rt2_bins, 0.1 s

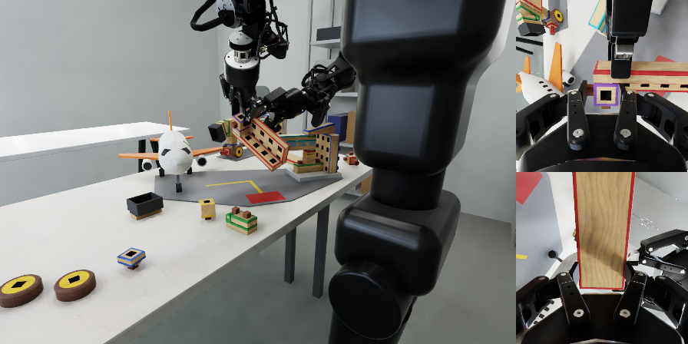R 358 22 194, 23 91 -34, -43 41 80, 63. L 371 55 216, 44 -42 -80, -87 3 -49, 42. Camera -131 587 296, 62 -73 -29, -77 -64 0

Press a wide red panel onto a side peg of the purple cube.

0 128 127 128 128 128 128 14 128 129 128 128 128 128 255
